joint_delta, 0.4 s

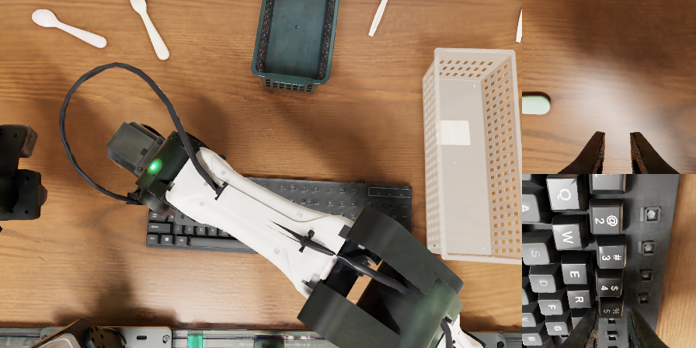R joints 58 126 95 -58 4 -29, 241 99 44, 7 -2 -100, 100 -6 7, 19. L joints 27 81 51 -50 5 28, 230 359 92, 16 0 -99, 0 -100 0, 18. Camera 133 3 719, 21 2 -98, 1 -100 -2

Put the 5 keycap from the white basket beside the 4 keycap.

R492430486495463490499 L500500500500500500499
